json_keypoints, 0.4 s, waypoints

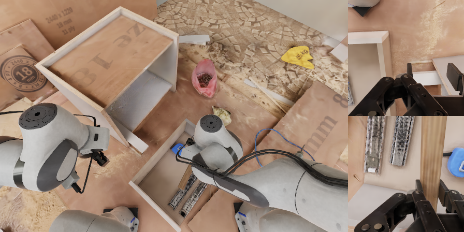R 296 -67 160, -1 -3 -100, 52 85 -3, 26. L 250 340 335, 0 0 -100, 70 71 0, 53. Camera 87 81 984, 45 -4 -89, -5 -100 2
{"right": {"points": [296.9, -63.5, 280.3, 284.3, -87.1, 161.0, 308.3, -47.5, 159.7]}, "left": {"points": [251.0, 339.8, 454.6, 276.0, 365.7, 334.5, 224.9, 314.3, 334.6]}}

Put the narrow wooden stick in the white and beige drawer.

{"right": {"points": [286.3, -37.7, 199.1, 280.8, -46.0, 79.1, 292.1, -29.5, 79.1]}, "left": {"points": [250.9, 339.7, 454.6, 276.1, 365.9, 334.5, 224.7, 314.2, 334.6]}}
